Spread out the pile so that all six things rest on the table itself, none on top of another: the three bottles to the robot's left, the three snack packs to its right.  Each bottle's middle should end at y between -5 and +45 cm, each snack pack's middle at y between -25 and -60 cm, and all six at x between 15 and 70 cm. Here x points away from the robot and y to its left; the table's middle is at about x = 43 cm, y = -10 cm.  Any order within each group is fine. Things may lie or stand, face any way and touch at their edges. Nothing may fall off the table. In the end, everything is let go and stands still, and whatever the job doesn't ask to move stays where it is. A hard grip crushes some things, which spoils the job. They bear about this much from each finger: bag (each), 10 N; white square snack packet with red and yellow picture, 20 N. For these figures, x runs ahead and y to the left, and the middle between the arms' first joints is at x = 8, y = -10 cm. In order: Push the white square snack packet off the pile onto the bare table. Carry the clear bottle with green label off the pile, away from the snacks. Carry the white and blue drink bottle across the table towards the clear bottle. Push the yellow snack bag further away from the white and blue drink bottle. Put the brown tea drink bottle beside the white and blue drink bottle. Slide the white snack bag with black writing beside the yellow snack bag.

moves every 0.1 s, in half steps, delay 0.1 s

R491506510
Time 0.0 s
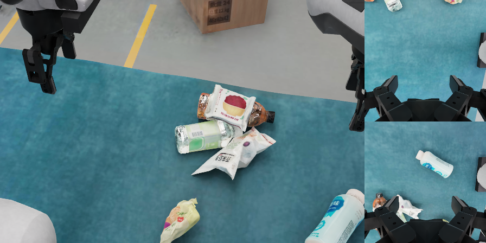C549 R572628368499600499482499402085e551543251 L448629388499600500480500402085e428544271

R485514519
R463532545
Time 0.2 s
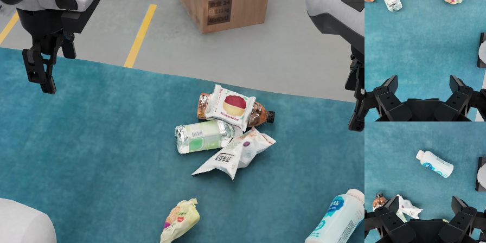C549 R571628369499600499482499402085e552543253 L448629388499600500480500402085e428544271

R449542563
R434552580
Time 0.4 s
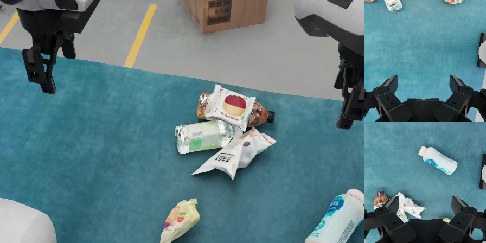C549 R567632373499600499483499402085e552541258 L448629388499600500480500402085e428544271

R431556586500502500500
R429558589
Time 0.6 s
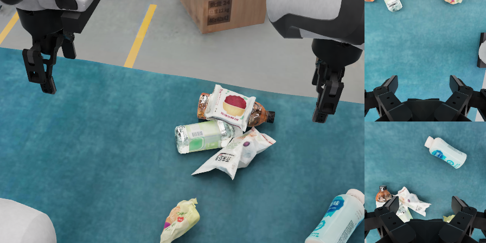C549 R562636379500600499483499402085e553538265 L448629388499600500480500402085e428544271

R429558587
R431556586500502500500
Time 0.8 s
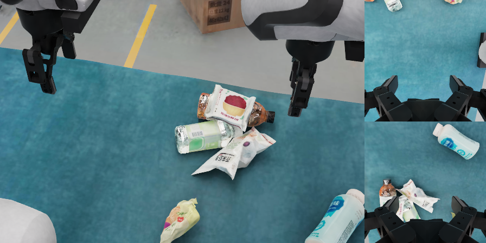C549 R553644391500600499482499402085e554536280 L448629388499600500480500402085e428544271

R429556587
R431556588
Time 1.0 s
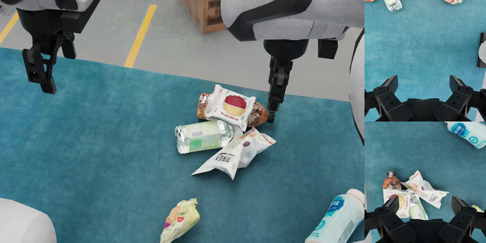C549 R545650399499600499481499402085e554536292 L448629388499600500480500402085e428544271

R431556588502502498500
R438550579
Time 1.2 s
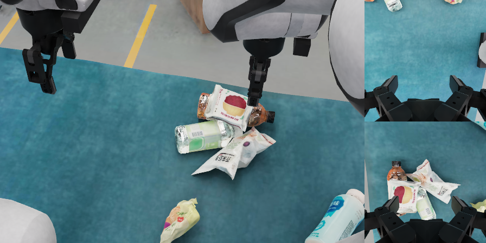C549 R537656408499600499481499402085e553538305 L448629388499600500480500402085e428544271

R443546570
R463530549
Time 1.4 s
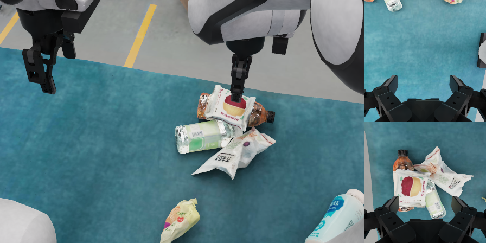C549 R531662416500600500480500402085e553541315 L448629388499600500480500402085e428544271

R479518534
R494506513
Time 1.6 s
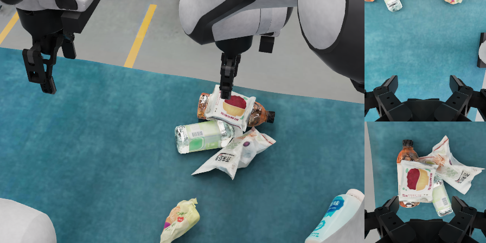C549 R527665420500600500480500402085e553543320 L448629388499600500480500402085e428544271

R497502505
hold
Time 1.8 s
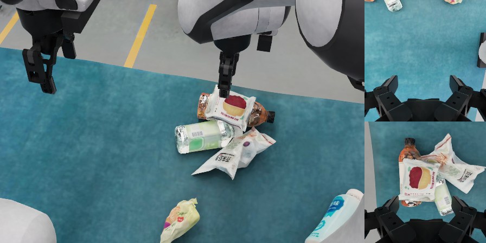C549 R527665422500600500480500402085e552544322 L448629388499600500480500402085e428544271

hold
hold
R482514503500502500460
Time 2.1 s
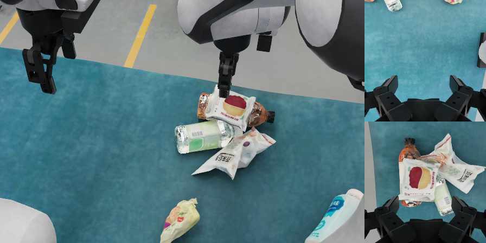C549 R527665422500600500480500402085e552544322 L448629388499600500480500402085e428544271

R464528506500502500460
R436552515500500500460
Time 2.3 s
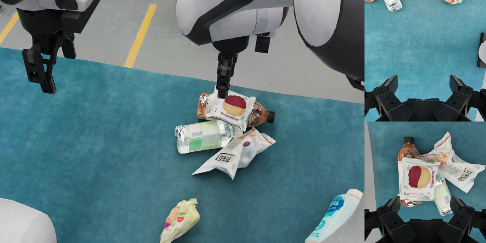C549 R525667422500600500479500402076e552544323 L448629388499600500480500402085e428544271

R422564519500502500460
R440572516500502500460
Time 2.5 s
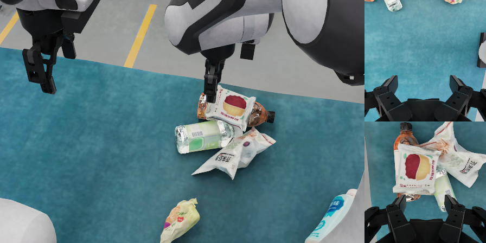C549 R520671423500600500480500402063e551546327 L448629388499600500480500402085e428544271

R465570512502500500464
R511550502502500500473
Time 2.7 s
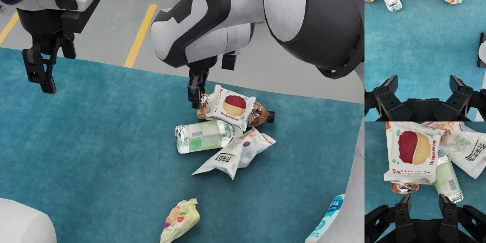C549 R511681424500600499479499402040e548551334 L448629388499600500480500402085e428544271

R530534495500500500482
R550512486500500500492
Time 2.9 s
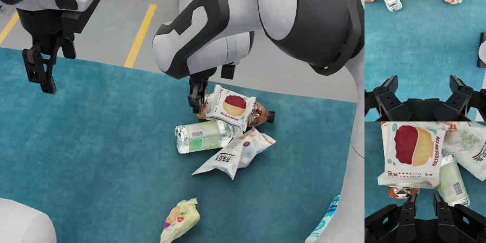C549 R512686424500600499479499402022e548553337 L448629388499600500480500402085e428544271

R558504482
R561500478
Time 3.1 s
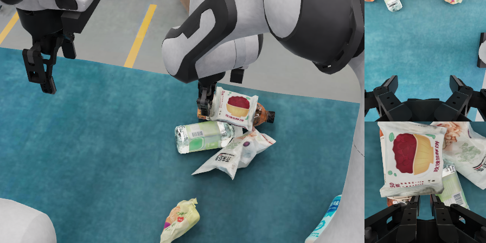C549 R516688423500600499479499402018e549553337 L448629388499600500480500402085e428544271

R557500479
R552506481
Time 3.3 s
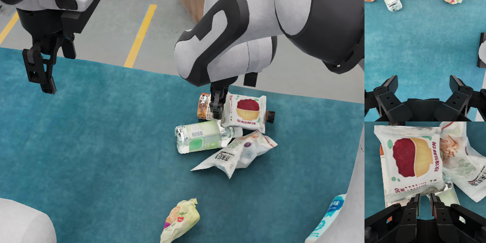C549 R525688420501600499479500402018e552551334 L448629388499600500480500402085e428544271

R548510484
R544512485
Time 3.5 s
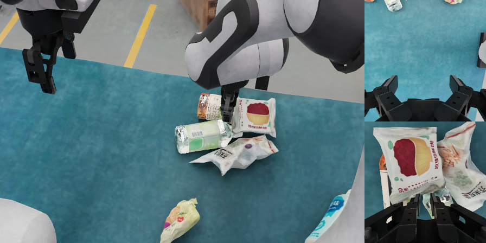C549 R530689419501600499479499402018e553550333 L448629388499600500480500402085e428544271

R544508487
R544504487
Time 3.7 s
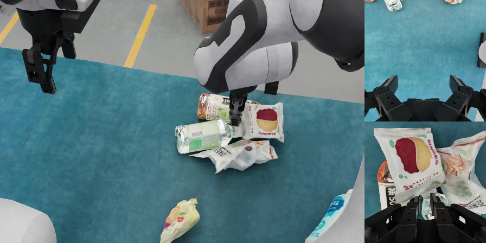C549 R535690417500600499479499402018e555550333 L448629388499600500480500402085e428544271

R542502487
R535514490
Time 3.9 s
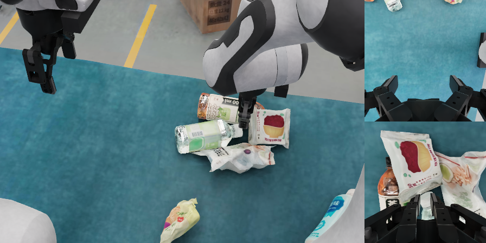C549 R540691416500600499479499402018e556549332 L448629388499600500480500402085e428544271

R531524493
R525536494
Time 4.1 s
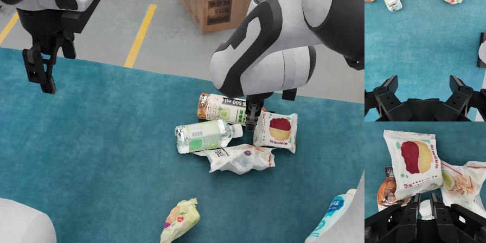C549 R543692415500600499479499402018e557549332 L448629388499600500480500402085e428544271

R524540496
R532534497
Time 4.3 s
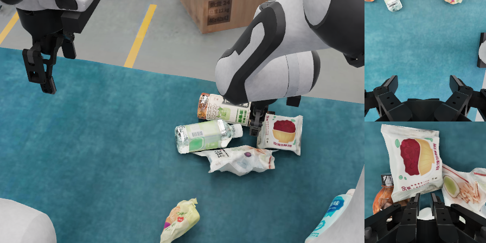C549 R546696414500600499479499402018e558551334 L448629388499600500480500402085e428544271

R540528496
R554518493
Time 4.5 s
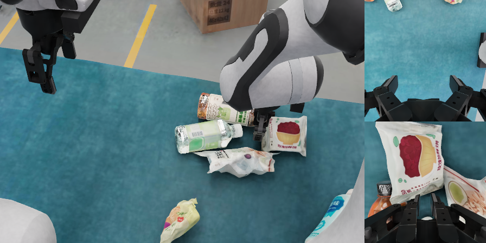C549 R549700414500600499479499402018e559552336 L448629388499600500480500402085e428544271

R560512492
R568506495502494500500
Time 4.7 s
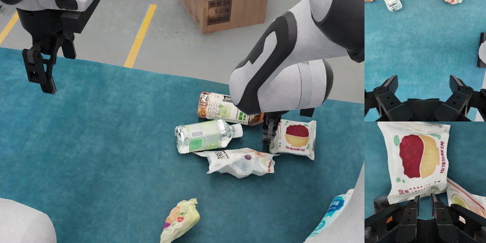C549 R555701413500600499479499402018e561553337 L448629388499600500480500402085e428544271

R570504497500490500500
R575502500500486500500
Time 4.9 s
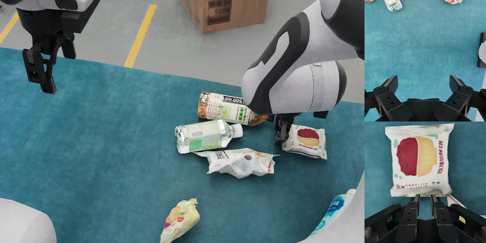C549 R562702412500600500481500402018e564553337 L448629388499600500480500402085e428544271

R577500502500482500500
R561500504500486502500
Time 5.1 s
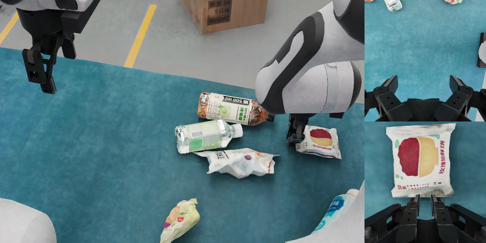C549 R570702412501600500487500401018e567553336 L448629388499600500480500402085e428544271

R541500501500490502500
R513500504500494500500
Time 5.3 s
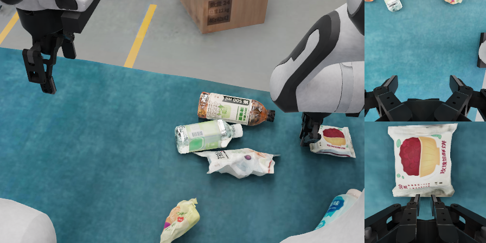C549 R576702412500600500491500400018e570554336 L448629388499600500480500402085e428544271

hold
hold
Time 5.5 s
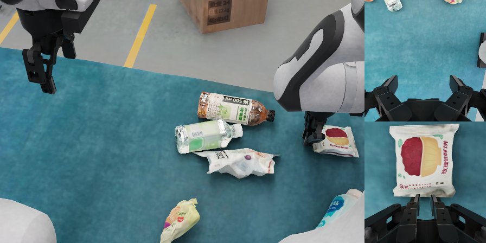C549 R578702412500600500493500400018e571554336 L448629388499600500480500402085e428544271

hold
hold
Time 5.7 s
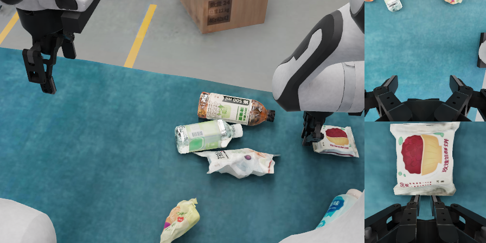C549 R578702413500600500493500400018e571554336 L448629388499600500480500402085e428544271

hold
hold
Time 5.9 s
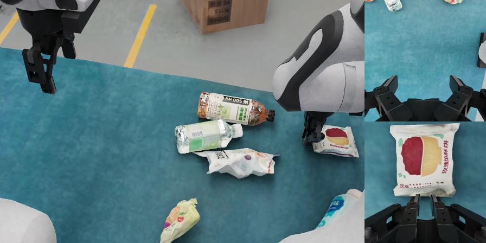C549 R578702413500600500493500400018e571554336 L448629388499600500480500402085e428544271

hold
R496492501 L513510504500498500500
R490482500 L526520508500494500500
R486450498 L558548521500488500500
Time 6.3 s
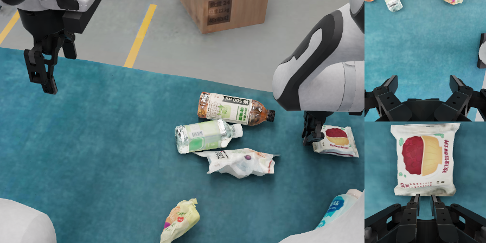C549 R578702413500600500493500400018e571554336 L449629388499600500481500402085e428544271

R483422497 L580566530500484500500
R493408479498492502500 L599580537500482498500
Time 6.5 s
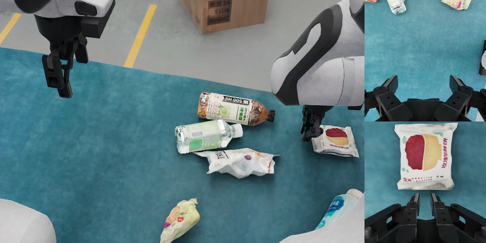C549 R576698413501600500494500400018e569552334 L454633389499600500485500401085e429543275

R500412462496484503500 L601580538500480498500
R510440425497468505540 L602580540500480498500
